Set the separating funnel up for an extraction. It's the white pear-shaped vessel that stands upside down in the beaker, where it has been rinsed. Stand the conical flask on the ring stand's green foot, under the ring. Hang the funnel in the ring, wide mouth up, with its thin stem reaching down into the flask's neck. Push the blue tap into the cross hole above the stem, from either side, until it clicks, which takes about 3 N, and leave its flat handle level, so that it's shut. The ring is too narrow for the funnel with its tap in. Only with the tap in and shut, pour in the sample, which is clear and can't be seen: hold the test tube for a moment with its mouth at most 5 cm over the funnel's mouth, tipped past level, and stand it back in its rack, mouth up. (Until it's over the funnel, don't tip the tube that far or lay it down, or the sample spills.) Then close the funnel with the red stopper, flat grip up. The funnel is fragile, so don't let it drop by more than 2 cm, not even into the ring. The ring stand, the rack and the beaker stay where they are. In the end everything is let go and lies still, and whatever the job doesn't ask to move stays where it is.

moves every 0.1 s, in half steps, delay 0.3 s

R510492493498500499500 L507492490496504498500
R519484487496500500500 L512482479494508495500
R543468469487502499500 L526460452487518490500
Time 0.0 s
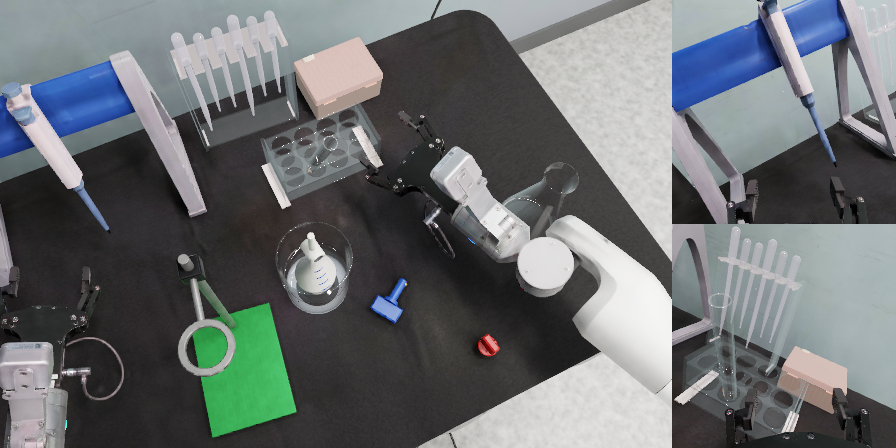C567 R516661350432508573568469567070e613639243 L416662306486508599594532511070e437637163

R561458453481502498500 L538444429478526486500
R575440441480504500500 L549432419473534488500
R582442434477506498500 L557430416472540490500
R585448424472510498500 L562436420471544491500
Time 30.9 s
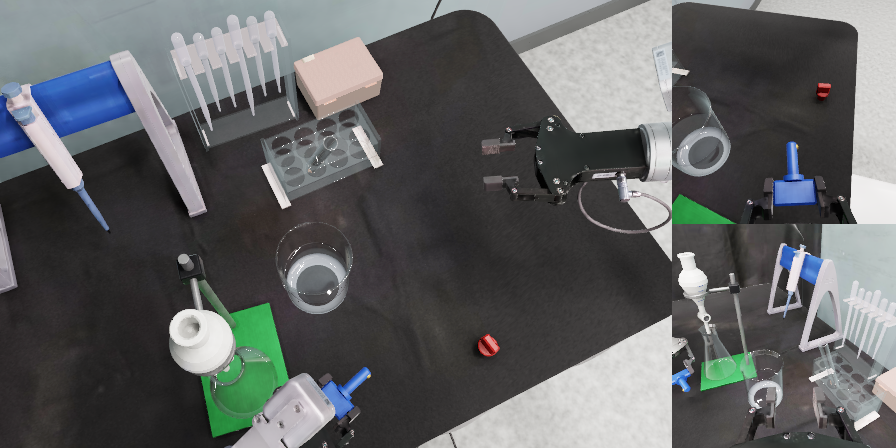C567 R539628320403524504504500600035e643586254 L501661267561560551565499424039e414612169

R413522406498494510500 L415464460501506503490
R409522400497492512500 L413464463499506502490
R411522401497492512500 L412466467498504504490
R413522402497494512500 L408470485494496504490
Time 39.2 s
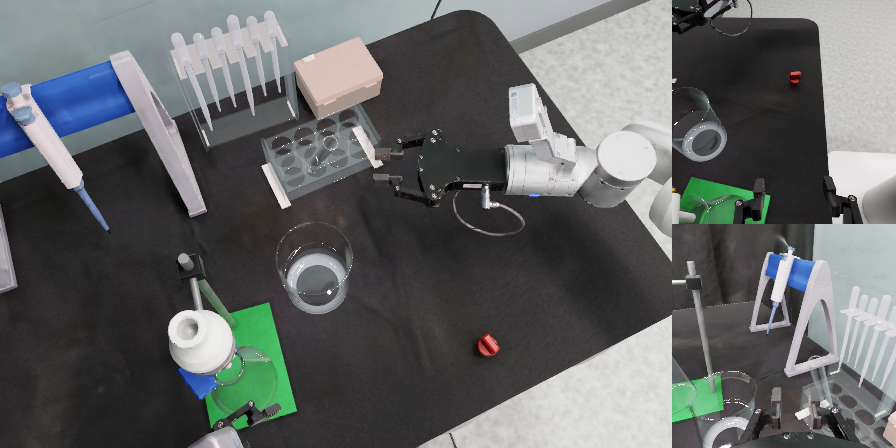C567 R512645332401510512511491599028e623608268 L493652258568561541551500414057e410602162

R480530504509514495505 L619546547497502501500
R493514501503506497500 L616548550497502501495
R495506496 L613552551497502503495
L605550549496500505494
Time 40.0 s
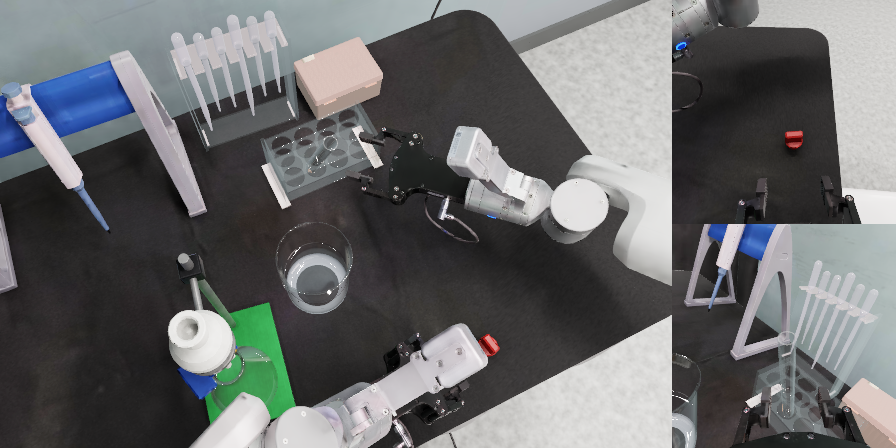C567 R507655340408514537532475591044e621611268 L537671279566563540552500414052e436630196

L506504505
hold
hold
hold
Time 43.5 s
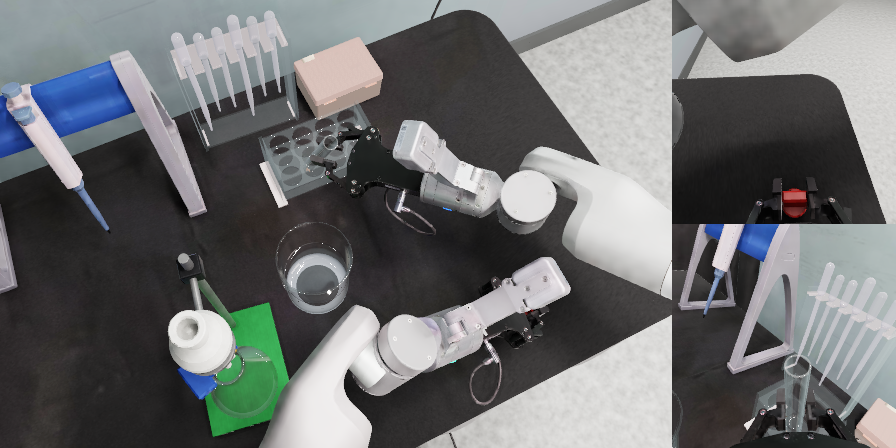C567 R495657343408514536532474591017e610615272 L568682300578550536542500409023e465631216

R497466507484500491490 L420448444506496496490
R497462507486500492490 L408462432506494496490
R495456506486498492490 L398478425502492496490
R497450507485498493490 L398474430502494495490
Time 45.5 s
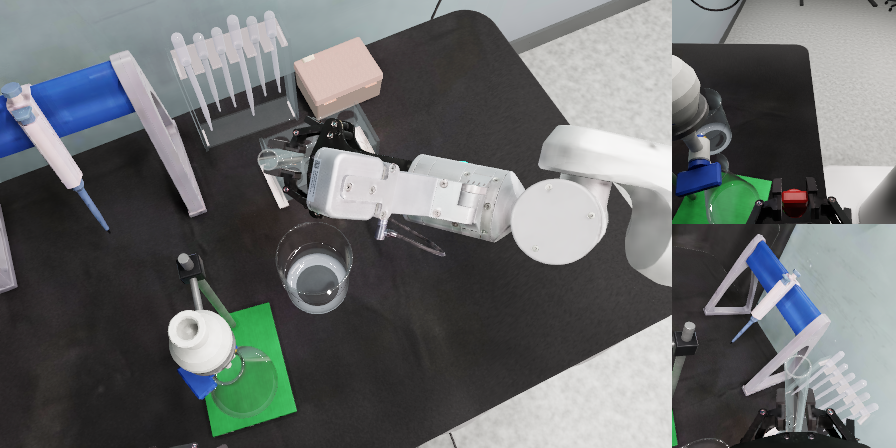C567 R485616315414532540518445582017e619598275 L474645251578547542549498413023e408589149

R464486438539496491490 L461378528502482505490
R461488445538496493490 L464374532505482504490
R462494457536498492490 L468380532506484505490
R465496460534498493490 L469390530504484506490
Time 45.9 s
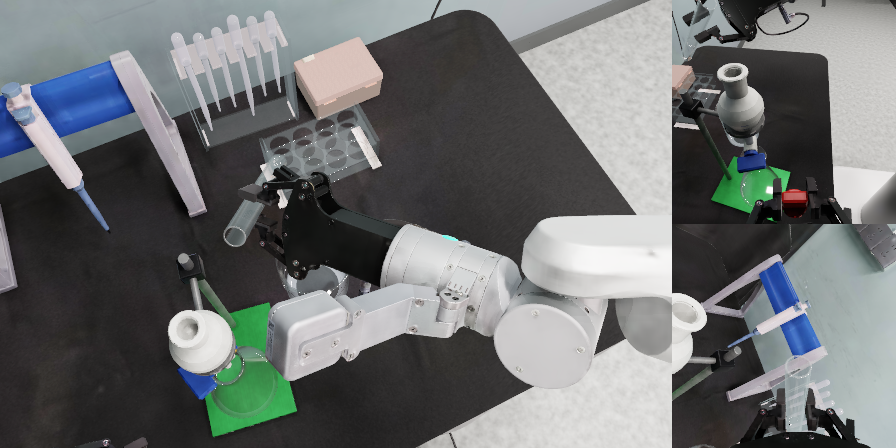C567 R480610301415525546511423563017e615598277 L462625253572549550558497419023e409578142

R474498471524498495490 L479416521505488504490
R483500479514498498490 L488440517505494502490
R493502490507500499490 L494472508
R499504497 L499484506
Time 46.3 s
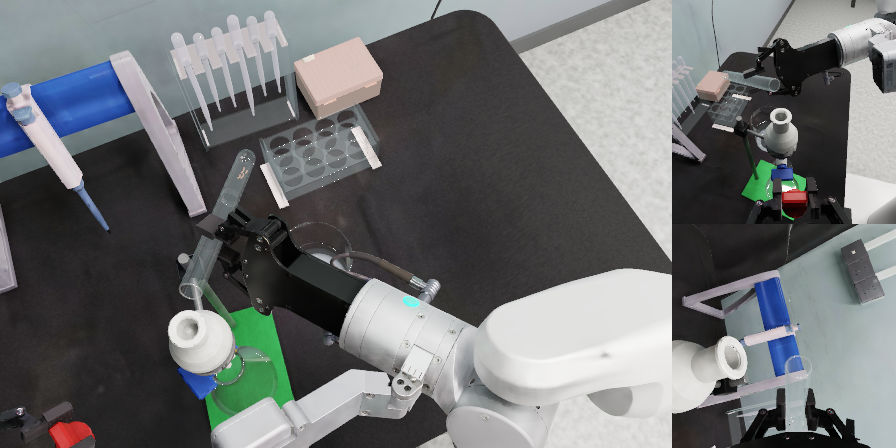C567 R473608293415517550507409541017e605598281 L455605258564551558568498426023e410576140

R502504501 L501494503
R502504501 L501494503
R502504501 L499494502
R502504501 L499494502
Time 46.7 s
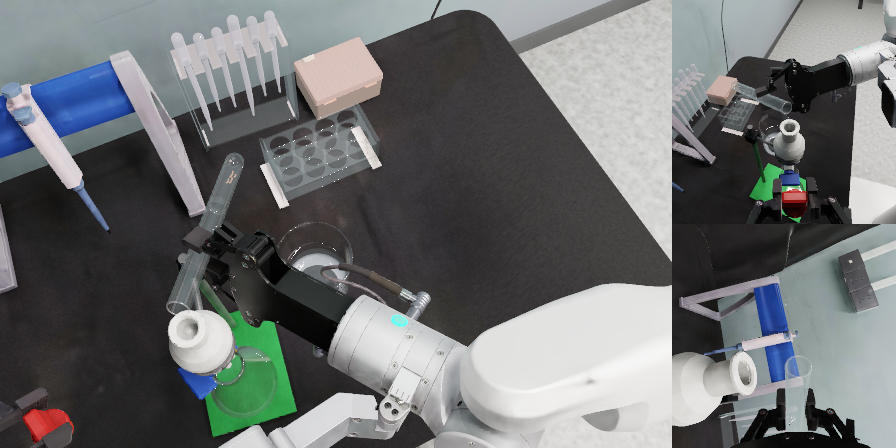C567 R472607291415515551506407537017e602598282 L454600259562551559569499428023e410577141

L499494502
hold
hold
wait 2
R500496500512500497490
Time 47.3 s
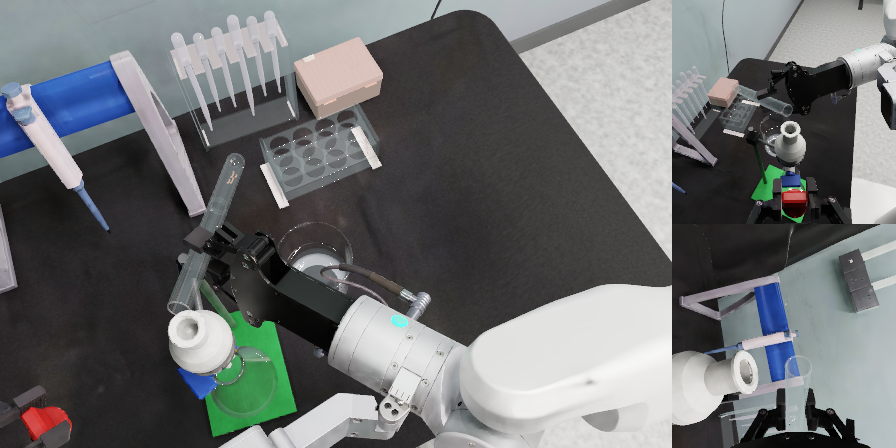C567 R472608291415515551506407537017e602598282 L454599259562550560569500428023e410577141

R499492497526500496490
R496484494542498495490
R497480492552498491490
R498476495558500489490
R497476497559500491490
R496476494557498490490
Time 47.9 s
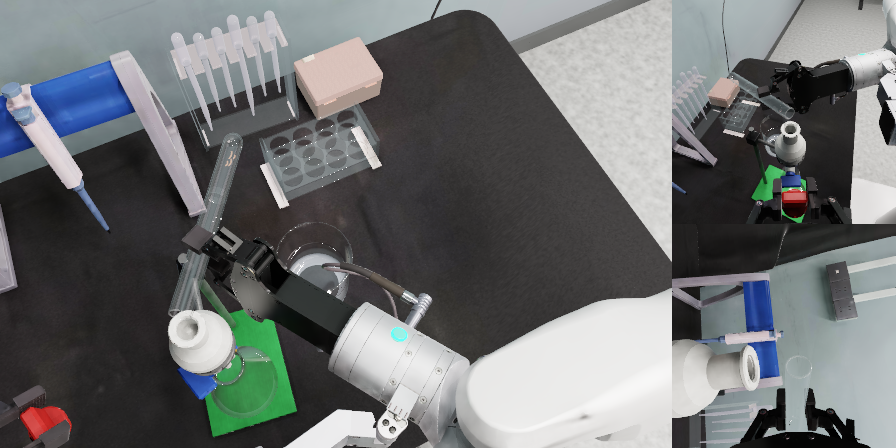C567 R472606291416507553504402519017e601596283 L454599259562550560569500428023e410577141

R496476494558500489490
R496476494547500493490
R496484494534500493490
R498492499517500497490
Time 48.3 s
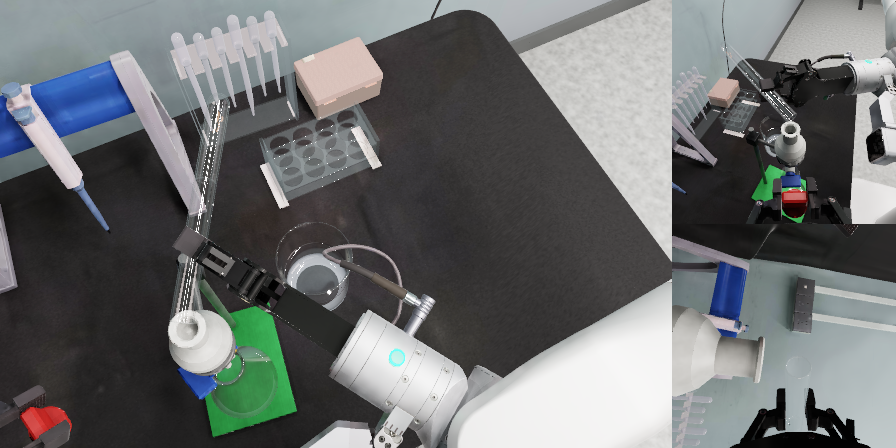C567 R472600290415488552496404472017e596585286 L454599259562550560569500428023e410577141

R496496500507500499490e500500500
hold
R499504502
R502506501
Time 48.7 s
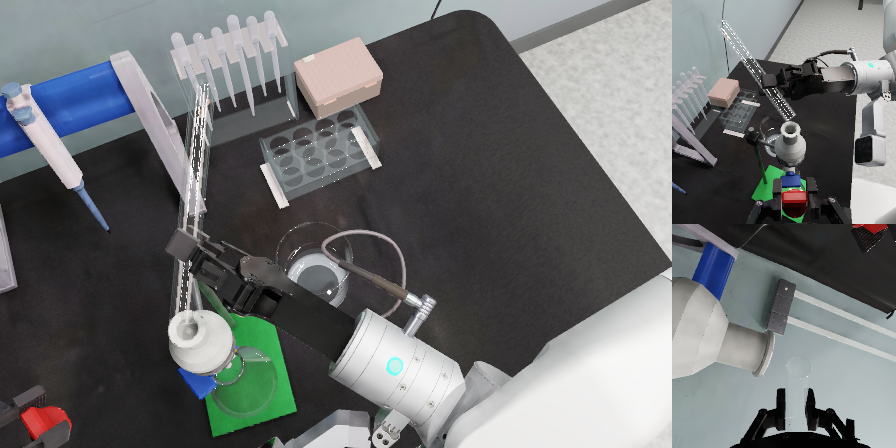C567 R471596289415481549493412453017e593578287 L454599259562550560569500428023e410577141

R502506501
R500506500
hold
R499506502488500501490
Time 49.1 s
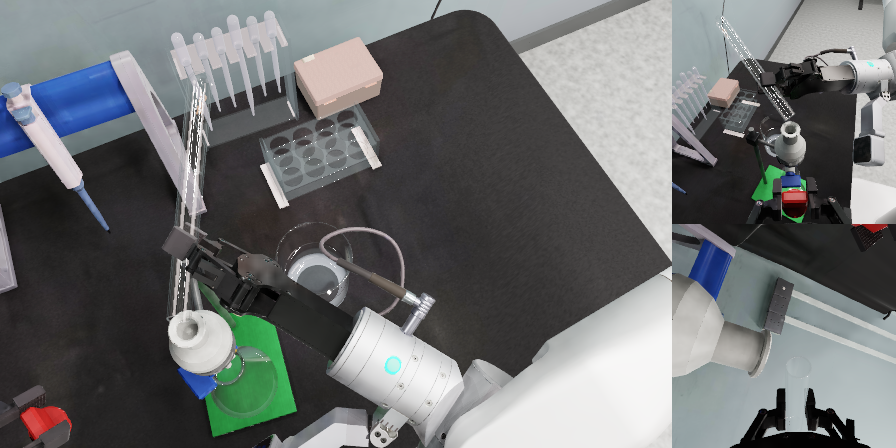C567 R471596289415480549493412453017e593579286 L454599259562550560569500428023e410577141

R500510504479500504490
R502518505463500505490
R502524505450500508490
R503522503445500510490e531568485
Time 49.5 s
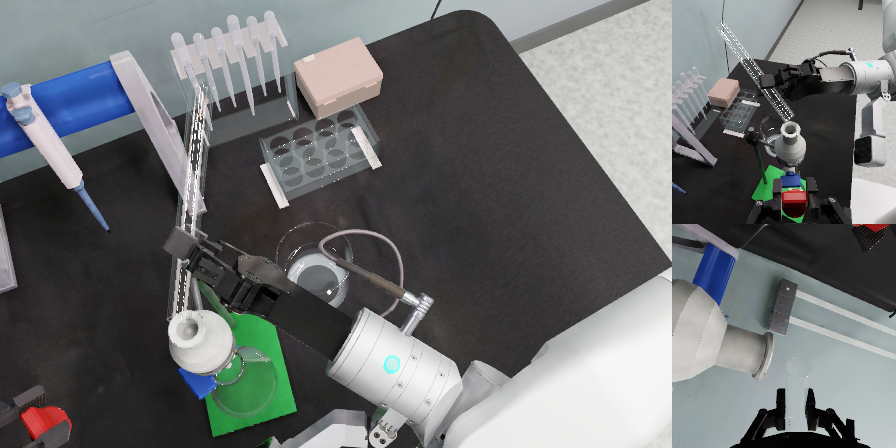C567 R471597289415482550493411455017e593580286 L454599259562550560569500428023e410577141

R503524503445500510490e529566484
R503524503446500509490
R503522503446500509490
R507518508446500509490
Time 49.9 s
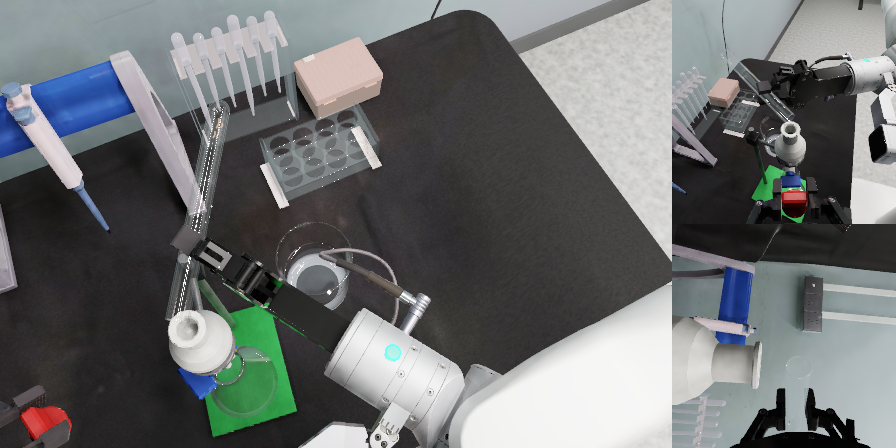C567 R471602291416497554498400491017e598591285 L454599259562550560569500428023e410577141

R514518513446500509490
R532514521448502509490
R547512528448502509490
R552514541448502509490
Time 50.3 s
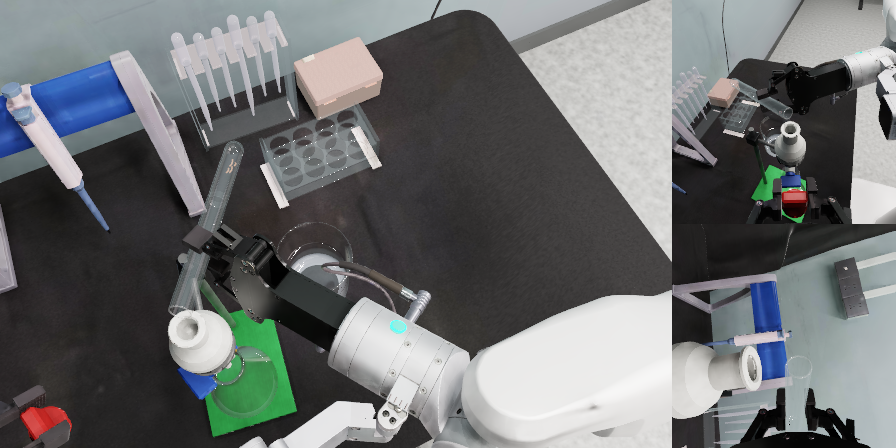C567 R472607291415512552503404526017e602599282 L454599259562550560569500428023e410577141

R553516552449504510490
R545528581451508511490
R535536603451510511490
R531542621451512511490
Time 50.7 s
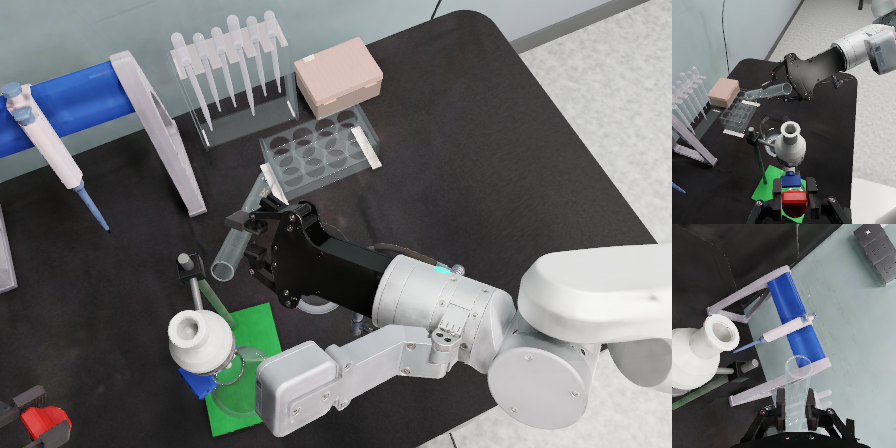C567 R480611297414527543509425565017e614603276 L454599259562550560569500428023e410577141

R528540624453512512490
R527544626453512512490
R524542623453510512490e467524509
R521544615456510511490e459524512
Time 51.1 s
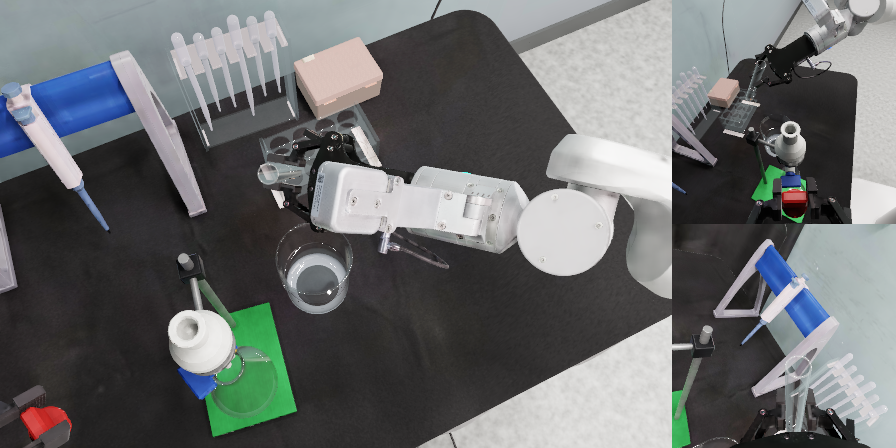C567 R486618317413534536518454587017e619603273 L454599259562550560569500428023e410577141

R519544605459510512490
R513552569474506508490
R508548545490506507490
R501556513499502506490
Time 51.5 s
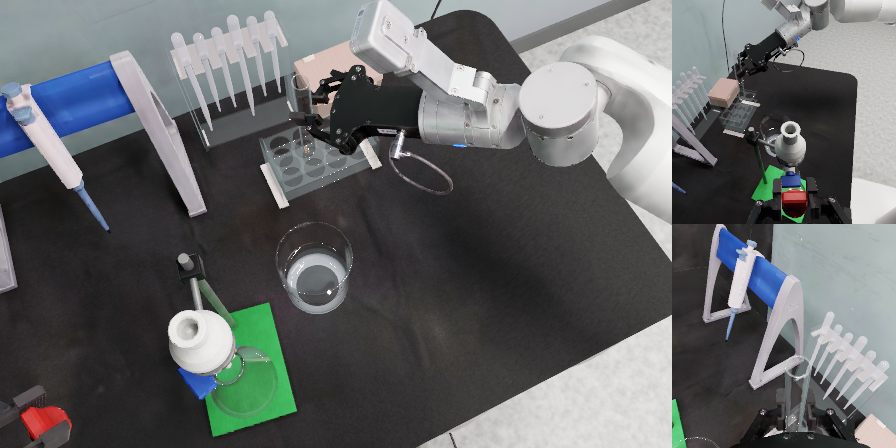C567 R491628339412538529526487596017e614607274 L454599259562550560569500428023e410577141

R502572496503500503490
R502568490505500502490 L511502509
R504558491507500503490 L520502518
R502552490509500504490 L530502527
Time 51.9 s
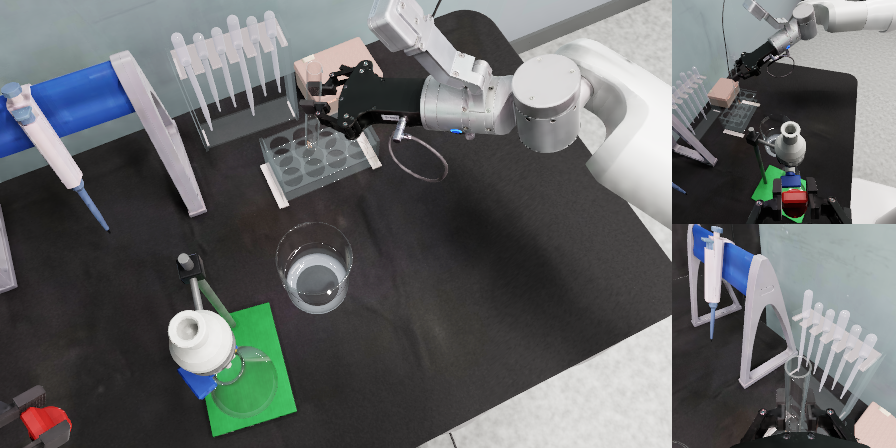C567 R493636348411535530530495595017e610610275 L454599259562550560569500428023e410577141

R502552490509500504490 L534500531
R501546492507498503490 L539500531
R502540495505500502490 L539498531
R500532496505500502490 L533498528
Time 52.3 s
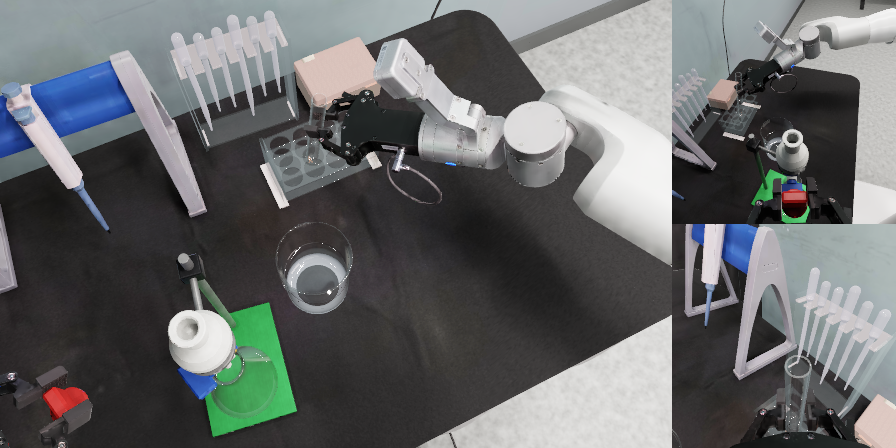C567 R493648346410530532530488595017e610615272 L458600264562551560569500428023e408581146

R498530495505500502490 L531500525
R499518497502500501533 L516502514
R499510497500500500533 L505502502
R499502497500500500527
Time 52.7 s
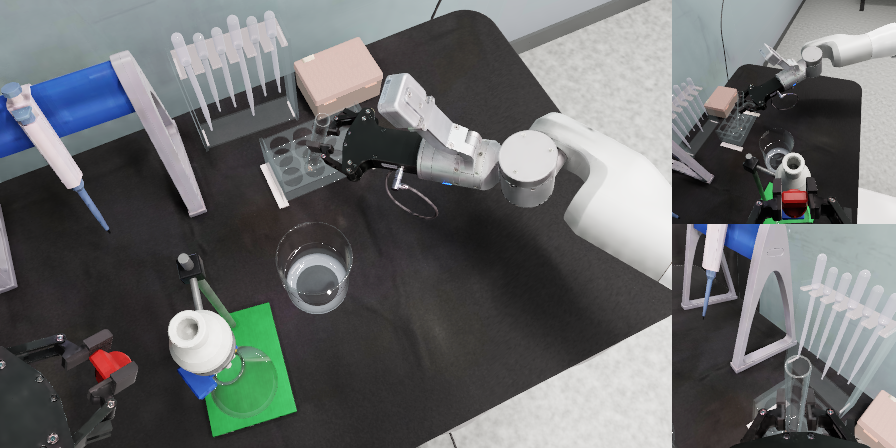C567 R494654346409526533530485594017e609618270 L464599269562550560569500428023e406587154

R499502497500500500509
hold
hold
hold
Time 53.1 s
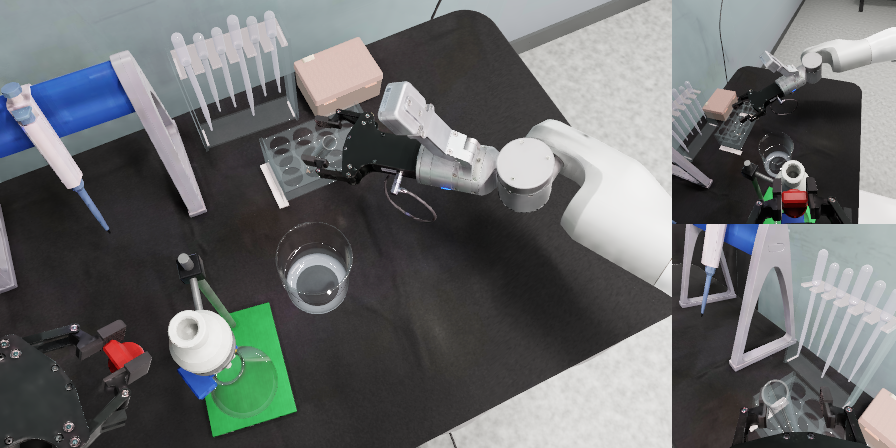C567 R494656346409525534531484594048e609619270 L466599271563550560569500427023e406589157

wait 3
R515498496 L513500510
R528494491 L523500521
R550486485 L537496530
R562480480 L543494537
R571480479 L533500528
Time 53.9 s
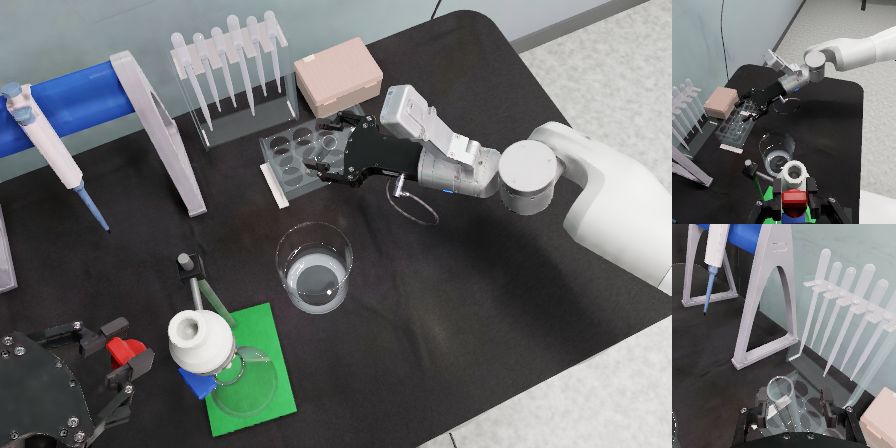C567 R495656344409525534530484594049e611618269 L467600272562551560569500428023e406590159

R569482478 L521508516
R557484482 L507518510
R541488486 L503522503
R521492492 L502522501
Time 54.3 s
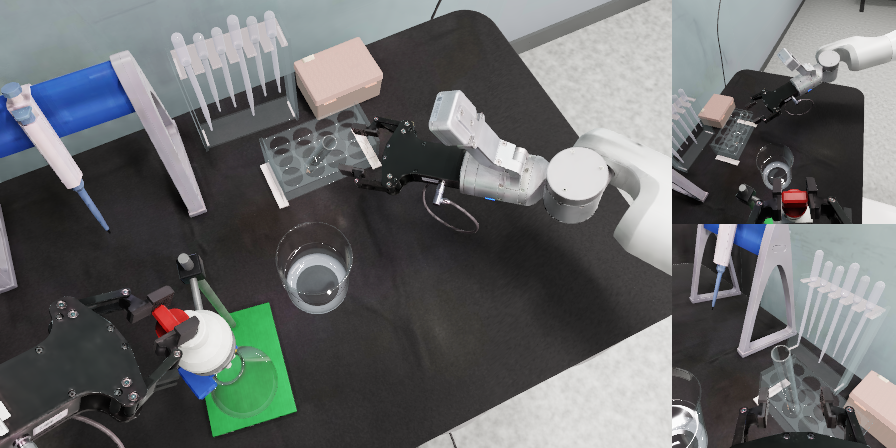C567 R507652340409525534530484594049e621614265 L474600277562551560569500428023e406594168

R507496499 L500522500
L500514500500500500522
L499506502500500500522
L499500502502500501519
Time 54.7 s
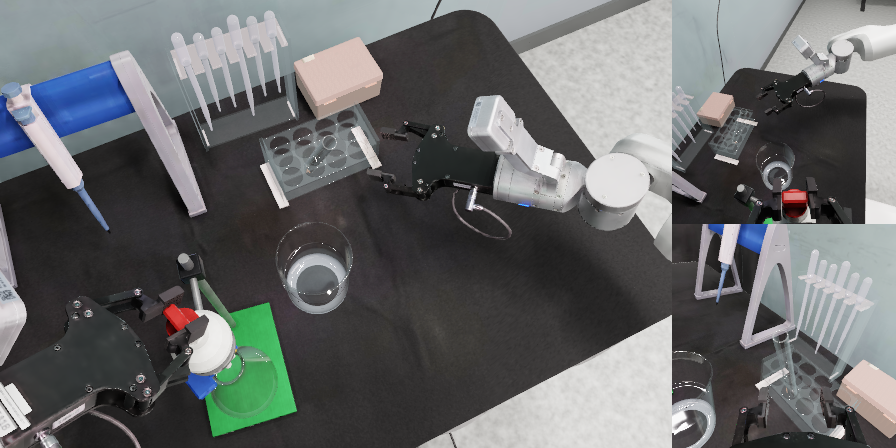C567 R514651338409525534530484594049e628611262 L474604278563550560569500428023e406595168

L499498502500500500506
L487490490
L477480479
L454462460
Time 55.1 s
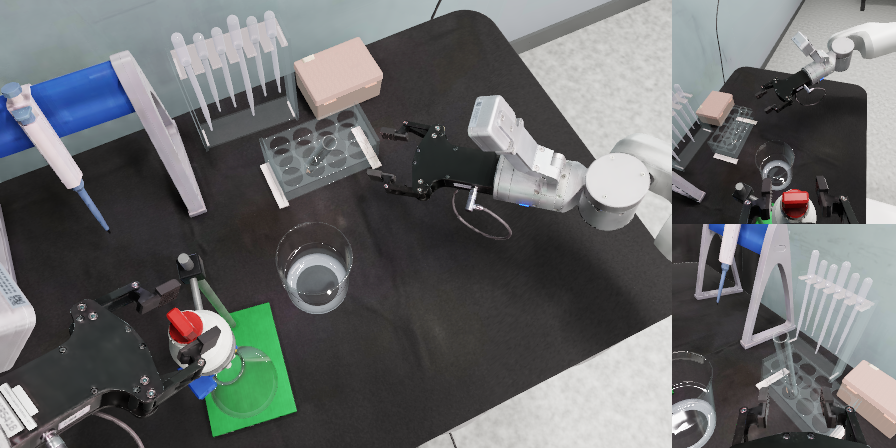C567 R514651338409525534530484594049e628611262 L474606278562550560569500428043e406595167

L438448443
L442456454
L458468470
L482484486
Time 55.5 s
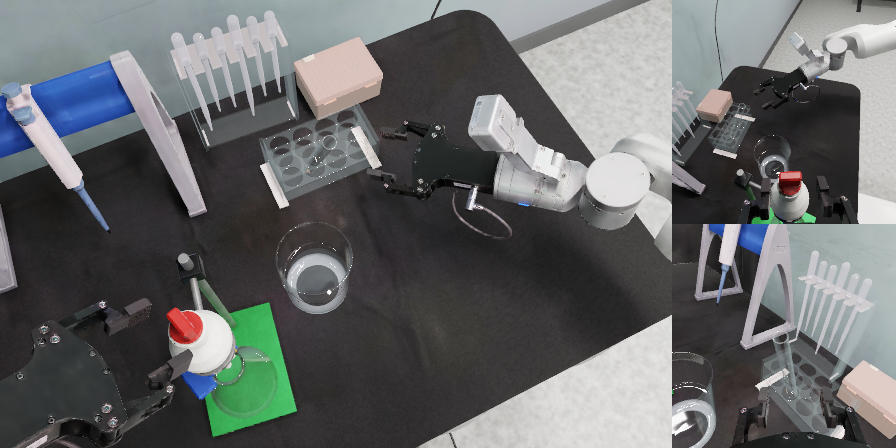C567 R514650338409525534530484594049e628611262 L469601272564550559568499427044e406591161

L491492496
hold
hold
hold
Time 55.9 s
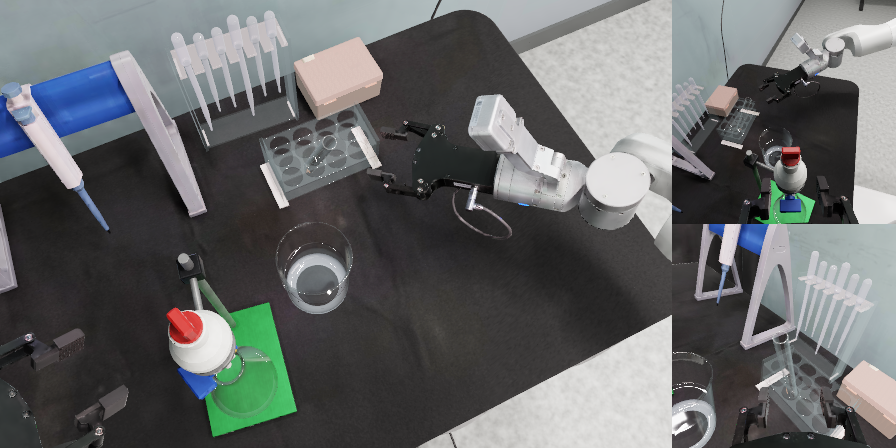C567 R514650338409525534530484594049e628611262 L462596266562551559569500428044e406585152

hold
hold
hold
hold
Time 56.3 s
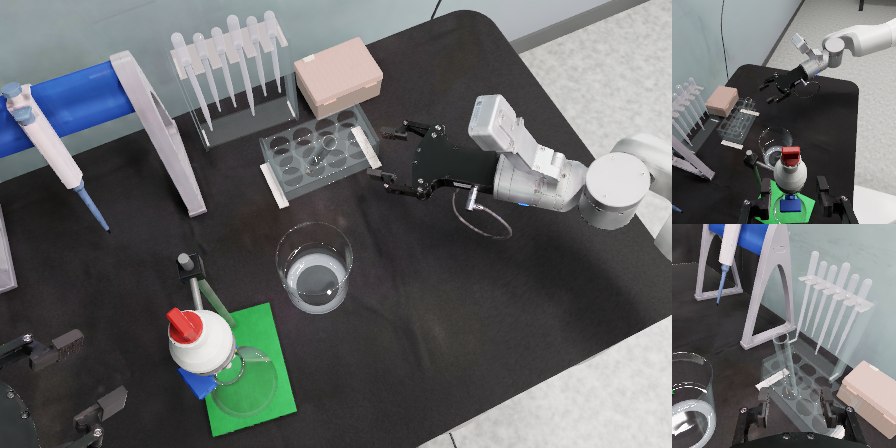C567 R514650338409525534530484594049e628611262 L462596266562551559569500428044e406585152

hold
hold
hold
hold
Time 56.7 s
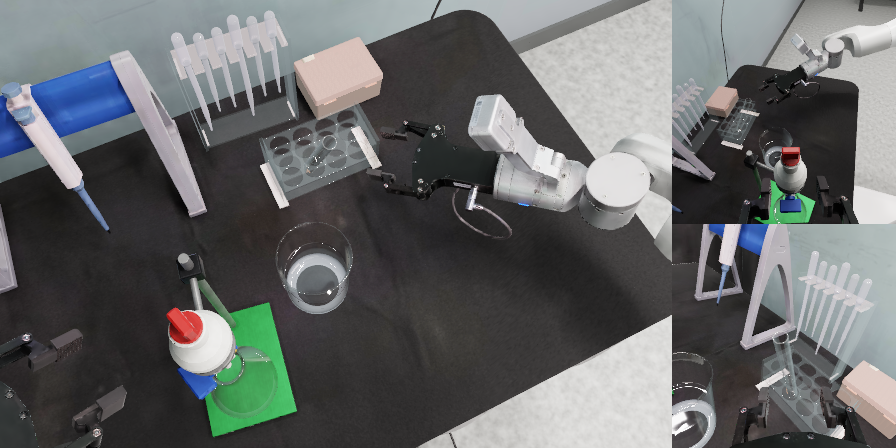C567 R514650338409525534530484594049e628611262 L462595266562551559569500428044e406585152

hold
hold
hold
hold
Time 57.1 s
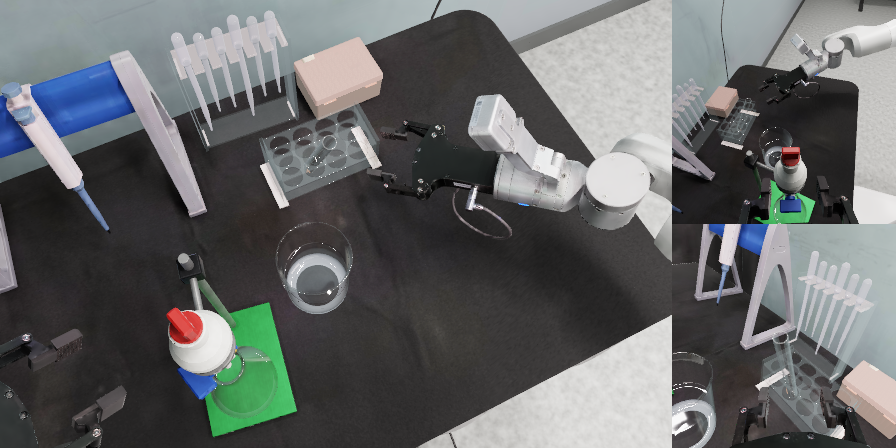C567 R514650338409525534530484594049e628611262 L462595266562551559569500428044e406585152

done
